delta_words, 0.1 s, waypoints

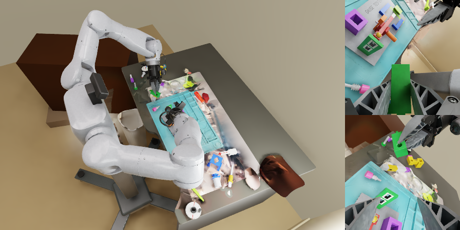R -8 938 711, -27 47 84, 60 -60 53, 47. L -101 940 818, 8 72 -69, -38 -62 -69, 22. Camera 1118, 0 82 57, 100 0 0

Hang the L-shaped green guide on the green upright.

R left 18 up 10 away 8 tipaway 3 ccw 3 tipright 4 close 1 L right 7 up 9 near 13 tipnear 2 cw 2 tipleft 1 close 15
